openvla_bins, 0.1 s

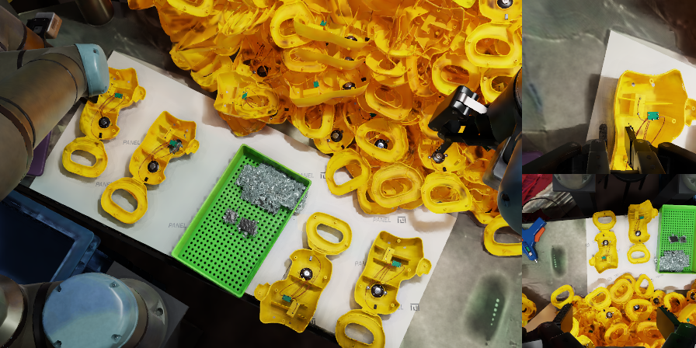R 245 -9 607, -1 32 95, -86 -48 16, 87. L -338 -151 1064, 32 28 91, 93 9 -35, 21. Camera 998, 0 -32 -95

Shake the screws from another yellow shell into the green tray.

128 128 128 128 128 128 254 126 125 114 128 130 132 60
